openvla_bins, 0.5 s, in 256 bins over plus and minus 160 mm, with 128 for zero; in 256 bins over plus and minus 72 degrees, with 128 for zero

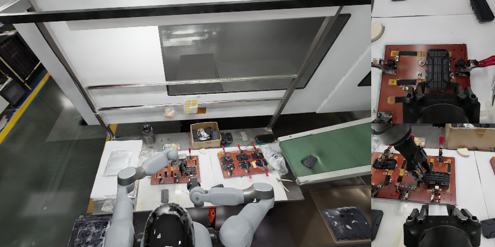R 50 435 1269, -5 8 100, 99 -12 6, 41. L 4 389 1427, 37 58 73, 3 78 -63, 56. Camera 1649, -3 -64 -77

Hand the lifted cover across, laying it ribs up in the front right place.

128 128 128 128 128 128 101 131 140 138 128 128 128 100
